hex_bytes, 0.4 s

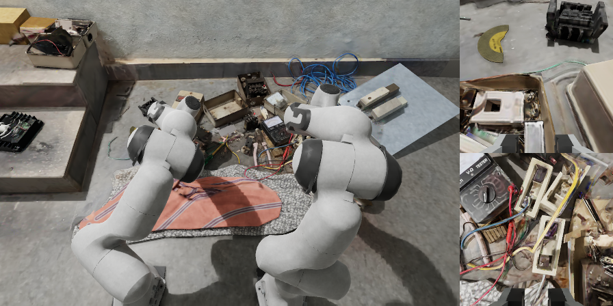R 357 933 713, 0 100 0, 98 0 -20, 17. L -247 1077 880, -43 87 24, 48 -1 88, 28. Camera 1141, 2 83 56, 100 -3 0

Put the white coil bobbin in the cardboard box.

800800800800800800C2C6307E97028025E681541C
